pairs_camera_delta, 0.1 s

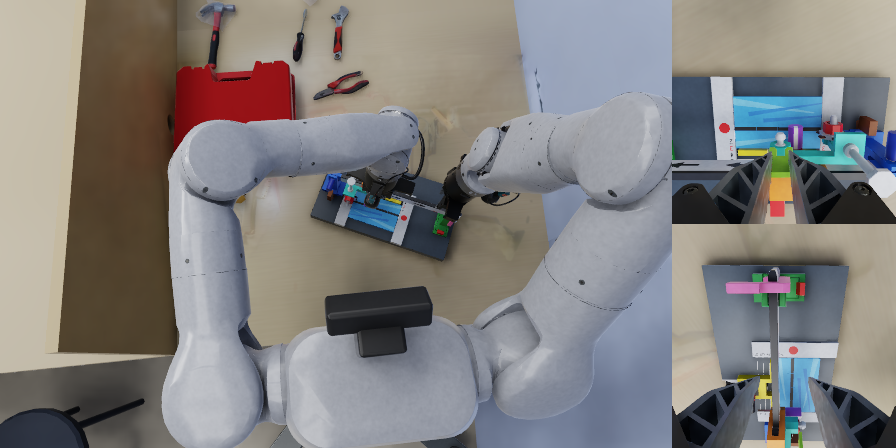R 228 -54 942, -20 23 95, -33 90 -29, 33. L 93 -70 974, 1 31 95, -95 -31 10, 11. Camera 1057, 0 -30 -95

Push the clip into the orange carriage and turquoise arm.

R: position x=+0 y=+0 z=+0 grip=+1 | L: position x=+0 y=+2 z=+3 rotation rx=+0.0 ry=-0.1 rz=+1.0 grip=-11
